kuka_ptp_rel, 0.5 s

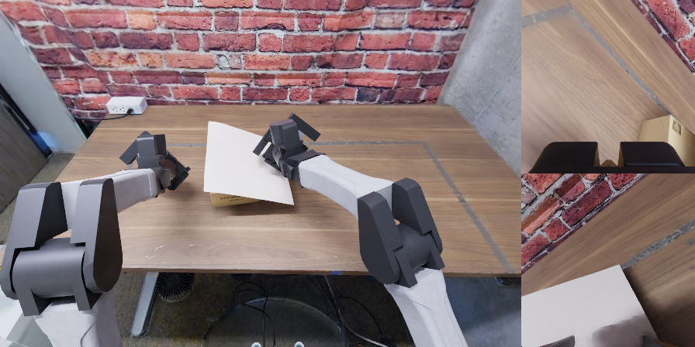R joints 26 144 120 -4 16 48, 623 33 70, 88 11 -46, -19 -80 -57, 74. L joints 6 121 81 4 -2 -42, 560 281 53, 80 11 -59, 48 -70 53, 0. Camera 28 47 610, 70 1 -72, 1 -100 -1

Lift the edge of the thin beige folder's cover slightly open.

R: PTP_REL {A1 -0.01, A2 -0.14, A3 0.03, A4 -0.16, A5 0.00, A6 0.00}
R: GRIP(73.9)
L: PTP_REL {A1 -0.09, A2 -0.03, A3 0.04, A4 -0.07, A5 -0.04, A6 -0.06}
